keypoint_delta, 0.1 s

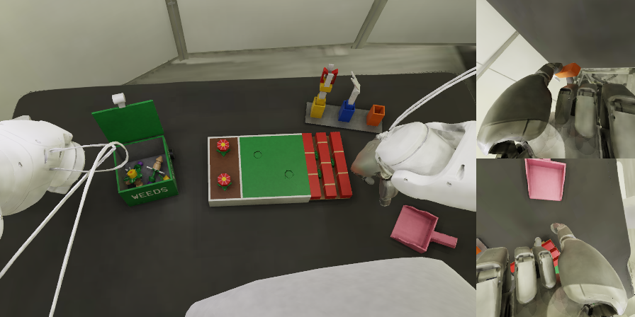R 288 687 276, 42 89 -16, 25 -28 -93, 37, tips -52 -67 199, -48 -112 199, -28 -73 100, -8 -77 94, 10 -85 84. L -420 646 351, -8 90 42, -97 1 -23, 16, tips -46 80 192, -46 105 190, -28 77 99, -7 79 94, 11 86 83. Camera 766, 0 89 45, 100 0 0

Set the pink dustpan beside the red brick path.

R581494497477509472449503461t500500500i500501500l500500500 L500500500516500504484500496t500500500i500500500
